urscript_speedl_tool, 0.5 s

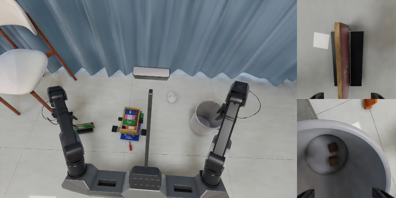R 504 998 430, -27 96 -8, -44 -19 -88, 65. L -533 1127 418, 25 97 5, -16 -1 99, 55. Camera 1284, 2 87 49, 100 -2 0

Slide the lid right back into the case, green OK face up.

speedl(in_tool([0.000, 0.000, 0.000, 0.00, 0.00, 0.00]), a=5) # right
rq_move(78) # right
speedl(in_tool([0.002, -0.010, 0.030, -0.12, 0.03, 0.04]), a=5) # left
rq_move(160) # left
